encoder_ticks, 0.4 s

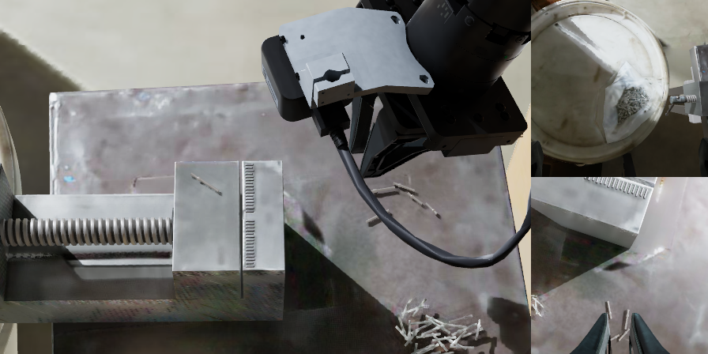R joints 25 123 100 -66 -25 -85, 351 -70 74, -16 39 -91, 94 34 -1, 15. L joints 12 76 97 -83 7 11, 273 348 310, 49 -2 -87, -2 -100 1, 98. Camera -2 -1 707, 47 -1 -88, 0 -100 1
2333,3449,3190,1299,1767,1083,15,2183,2912,3154,1102,2128,2178,98

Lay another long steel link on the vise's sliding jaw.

2325,3493,3189,1302,1760,957,16,2183,2912,3154,1102,2128,2178,98
